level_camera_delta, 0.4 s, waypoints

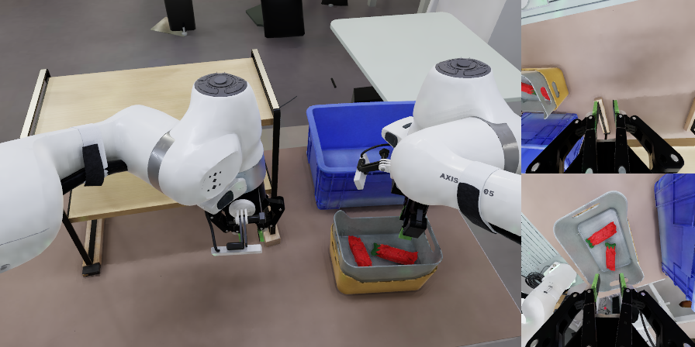R 281 650 475, 0 100 0, 26 0 96, 42. L -18 651 455, 10 100 0, -99 10 -6, 32. Camera 806, 0 73 69, 100 0 0

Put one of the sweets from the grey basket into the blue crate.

R502595501501508500499 L500500500500500500501
